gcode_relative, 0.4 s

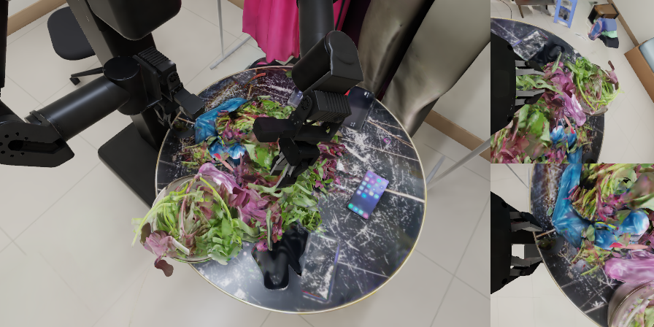R 105 -75 51, 0 0 -100, 1 -100 0, 57. L 475 -56 144, -4 -48 -88, -86 47 -21, 32. Camera 616 -342 829, -29 34 -89, 74 67 1

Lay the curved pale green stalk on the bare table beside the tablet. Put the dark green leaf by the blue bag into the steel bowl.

T1 G91 G1 X0.0 Y0.2 Z0.1 A0.0 B0.1 C0.0 S55.7
T2 G91 G1 X-1.0 Y-0.9 Z-0.8 A0.0 B0.0 C0.0 S31.0
